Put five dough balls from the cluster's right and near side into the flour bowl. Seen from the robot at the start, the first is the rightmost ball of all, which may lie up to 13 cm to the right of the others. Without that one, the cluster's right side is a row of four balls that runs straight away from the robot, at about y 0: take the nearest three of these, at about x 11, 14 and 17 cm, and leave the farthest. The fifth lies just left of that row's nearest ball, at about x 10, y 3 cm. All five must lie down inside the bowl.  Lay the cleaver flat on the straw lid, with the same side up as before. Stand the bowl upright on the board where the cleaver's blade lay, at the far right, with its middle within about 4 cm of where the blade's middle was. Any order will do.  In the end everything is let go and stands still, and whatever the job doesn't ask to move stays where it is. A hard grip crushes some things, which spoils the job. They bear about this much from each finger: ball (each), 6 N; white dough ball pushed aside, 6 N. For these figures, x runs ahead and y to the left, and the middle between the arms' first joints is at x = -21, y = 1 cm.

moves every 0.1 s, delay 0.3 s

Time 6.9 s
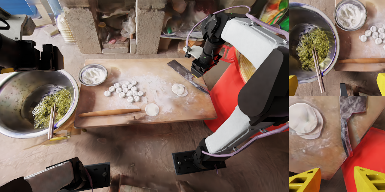C560 R573619351518598509574481565039 L433577313495590544599499514095

R507528509493492493500
R506523507495494495500
R505518506496496497500
R505516504497497498500
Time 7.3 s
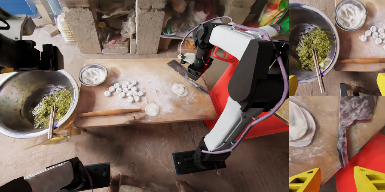C560 R575630356524597504567481572039 L433577313495590544599499514095

R505515502496498498500
R505513501496498498500
R504513499496498498500
R505512499496499498500
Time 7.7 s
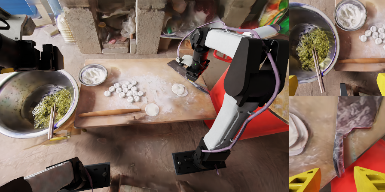C560 R576636359526596504563480575039 L433577313495590544599499514095

R505512499496499498500
R505513498495499498500
R505510496495499499500
R505507495496500499500
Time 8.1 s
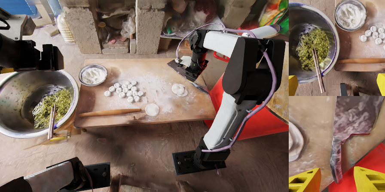C560 R576638361527596505562479576039 L433577313495590544599499514095

R504504495496500499500
R504504494496500499500
R504504493496500499500
R504504494496500499500
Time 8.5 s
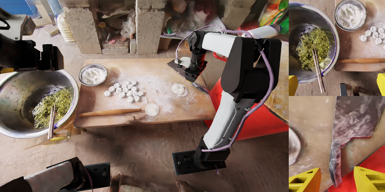C560 R576640362527596504561479576039 L433577313495590544599499514095

R503504494496500499500
R502503494496500499500
R501501495497500499500
R500499497
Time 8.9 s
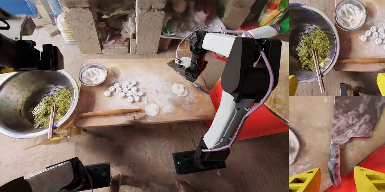C560 R577641362527596504561480576039 L433577313495590544599499514095

hold
hold
hold
R499499502
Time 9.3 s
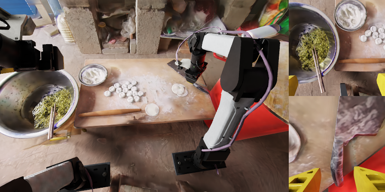C560 R577642360528596501561482577039 L433577313495590544599499514095

R499499502
R499499502
R500499502
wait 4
R503508501500501500500
R505514501
R507519501500502500500
R507518500
R507517498
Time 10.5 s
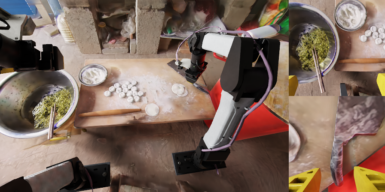C560 R577642360528596501561481577039 L433577313495590544599499514095

R505516498
R505515497
R505515496
R505515496
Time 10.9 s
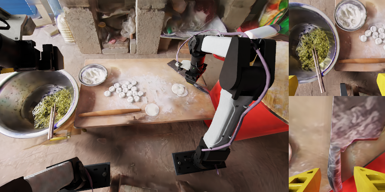C560 R579646361528596501562481576039 L433577313495590544599499514095

R505515497499501500500
R504513496
R503511496
R502508495
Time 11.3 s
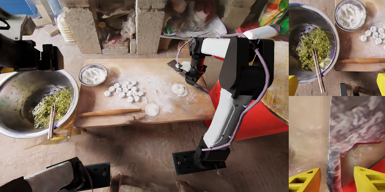C560 R580648361528596501563481575039 L433577313495590544599499514095

R502507495
R502507495
R502507494
R502505495
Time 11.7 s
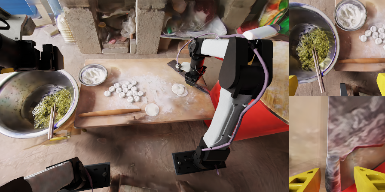C560 R580650362528596501563480575039 L433577313495590544599499514095

R501503498
hold
hold
hold
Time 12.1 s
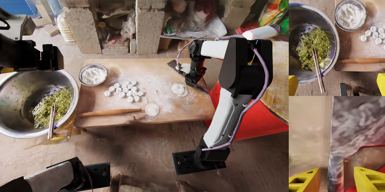C560 R581651360528596500563481575039 L433577313495590544599499514095

R500500500500500500462
R500499500500500500462
R500500499500500500483
R499500500500500500483
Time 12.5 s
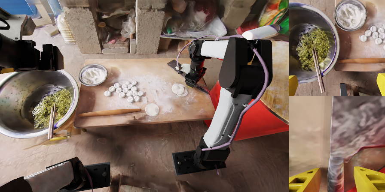C560 R581651361528596500563481575029 L433577313495590544599499514095

R499500500500500500483
R499500500
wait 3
R495484498
R490468496
R474454489501500500490
R459441485503500500490
R457423485510499500490
R472432494512501500490
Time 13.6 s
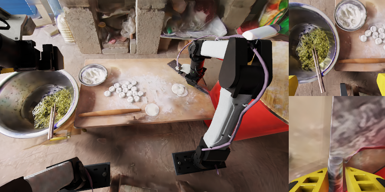C560 R580651359528596498564483575019 L433577313495590544599499514095

R484426495516503500490
R495424493517504500490
R496414491519502499490
R497427497518501499490
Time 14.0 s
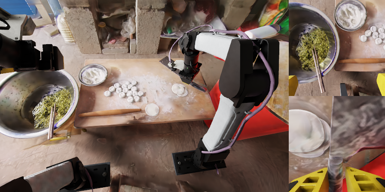C560 R567636354529596500560482578019 L433577313495590544599499514095

R496422498520500499490
R497421496520500499490
R503413491521500498490
R504427493519501499490
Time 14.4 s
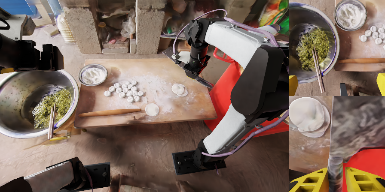C560 R567619350529595509560474575019 L433577313495590544599499514095

R508424490520501498490
R521430482517501496490
R532428474515501495490
R539436472514501495490
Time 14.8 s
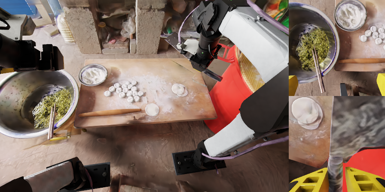C560 R567602347530593520559466573019 L433577313495590544599499514095

R544445473512502494490
R541457475509500493490
R529467484508499494490
R530470485507499494490
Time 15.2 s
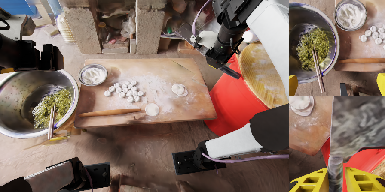C560 R575588339532591525559460570019 L433577313495590544599499514095

R532471485508499495490
R538472482508499495490
R529473486509499495490
R527476487508497496490
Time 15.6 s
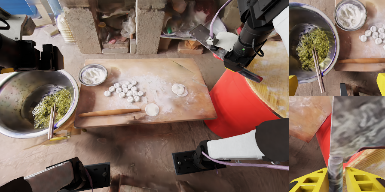C560 R586584332537590522558459570019 L433577313495590544599499514095

R529479489506496497490
R535481487505497497490
R529480492507497496490
R527480495507495496490
